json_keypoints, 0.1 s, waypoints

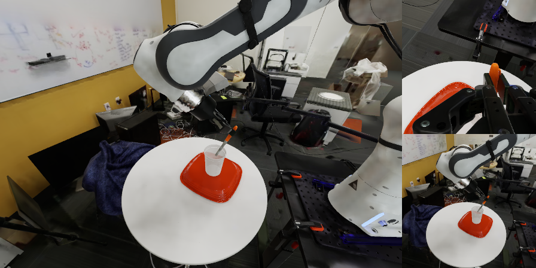R 463 -44 260, -70 -24 -67, -36 93 4, 12. Camera 489 396 539, 14 -81 -57, -98 -20 3
{"arm": {"points": [547.2, -15.0, 340.3, 468.4, -58.7, 259.4, 457.0, -29.1, 260.7]}}

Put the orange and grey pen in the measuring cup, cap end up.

{"arm": {"points": [563.6, -40.6, 340.6, 478.0, -84.8, 268.4, 470.6, -65.9, 268.4]}}
